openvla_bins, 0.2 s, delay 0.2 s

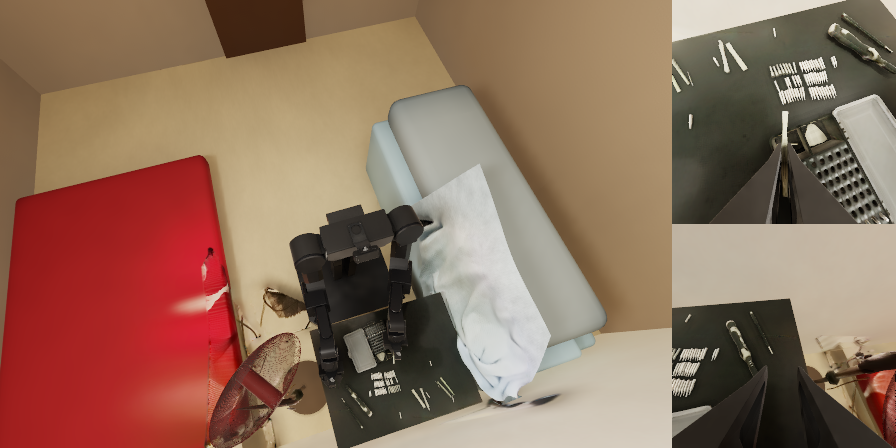R -9 681 1341, 13 96 23, -99 14 -2, 33. L 254 565 1410, 3 87 50, -100 1 4, 6. Camera 1591, 0 -38 -92

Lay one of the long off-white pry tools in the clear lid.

128 128 128 128 128 128 85 104 128 128 126 127 129 7
